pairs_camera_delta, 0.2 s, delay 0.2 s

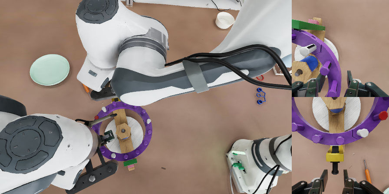R -125 -42 578, -13 31 94, -96 20 -20, 35. L -165 162 515, -7 31 95, -90 39 -19, 47. Camera 706, 10 -39 -92

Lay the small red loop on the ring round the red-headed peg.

R: position x=+90 y=-47 z=-15 rotation rx=-1.8 ry=+3.3 rz=+7.4 grip=-1 | L: position x=+8 y=-42 z=-46 rotation rx=-2.0 ry=+0.6 rz=-0.4
